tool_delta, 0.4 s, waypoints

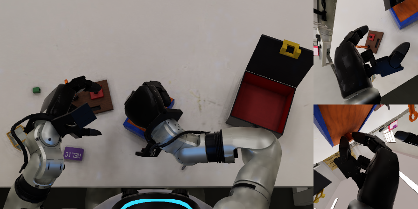R -17 809 296, 29 79 54, -87 -2 50, 13, tips 6 76 128, 5 96 125, -40 44 61. L -138 755 263, 76 65 5, 6 1 -100, 88, tips -10 -33 131, -11 -137 134, -41 -42 56. Camera 874, -1 94 34, 100 1 0

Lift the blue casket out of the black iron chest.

R510498513501506501487t500500500i500500500 L500500500500500500506t500499500i500501500
